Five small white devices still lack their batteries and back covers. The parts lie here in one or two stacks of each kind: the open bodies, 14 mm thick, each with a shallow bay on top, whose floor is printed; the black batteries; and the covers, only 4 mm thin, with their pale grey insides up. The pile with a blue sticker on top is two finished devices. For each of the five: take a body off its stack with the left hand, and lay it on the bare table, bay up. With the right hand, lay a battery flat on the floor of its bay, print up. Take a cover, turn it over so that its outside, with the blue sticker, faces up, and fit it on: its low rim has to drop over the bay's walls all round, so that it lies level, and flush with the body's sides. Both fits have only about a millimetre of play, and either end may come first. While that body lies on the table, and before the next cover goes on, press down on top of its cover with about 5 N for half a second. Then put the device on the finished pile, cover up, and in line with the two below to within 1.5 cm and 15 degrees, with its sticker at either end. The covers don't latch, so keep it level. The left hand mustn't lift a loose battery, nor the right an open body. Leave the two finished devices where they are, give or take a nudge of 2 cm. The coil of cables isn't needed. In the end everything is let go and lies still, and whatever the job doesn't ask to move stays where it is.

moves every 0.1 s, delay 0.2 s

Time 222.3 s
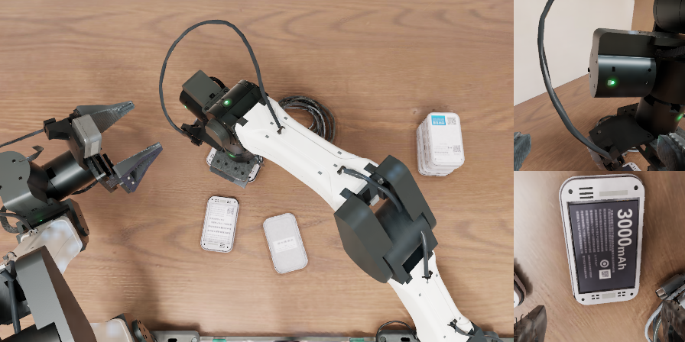C571 R493708327500599512551490585071 L456667329582500557557499418075

R525487432494548513500
R524489435494549512500
R522491439493548512500
R513505458495538510500
R505518475497527508500
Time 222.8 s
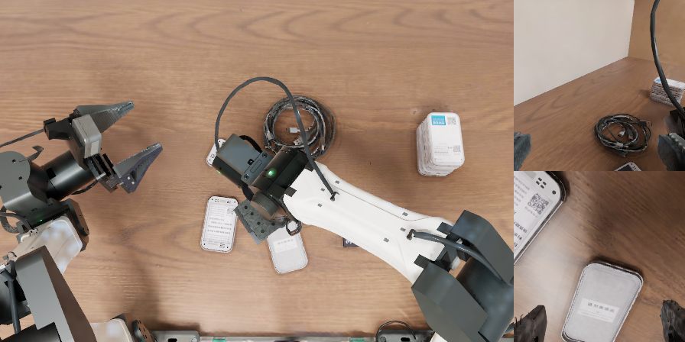C571 R507706298495600507588501548071 L456667329582500557557499418075

R502523488497516503500
R503519491495509498500
R499511496497505498500
R498510497497503498500
R497506498
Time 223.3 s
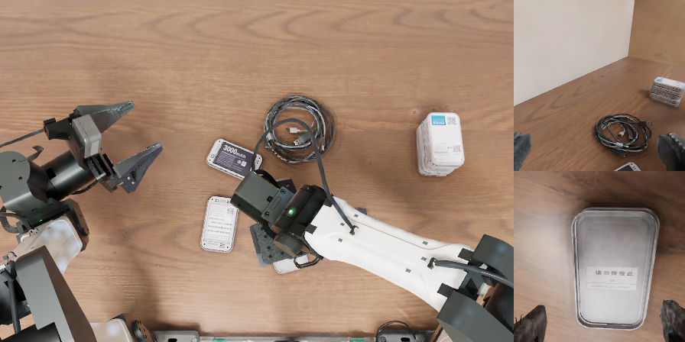C571 R510713292494600504596505527071 L456667329582500557557499418075

R496503499
R496502499
R496502499
R496502499
R496502499
R496501500
R497499501
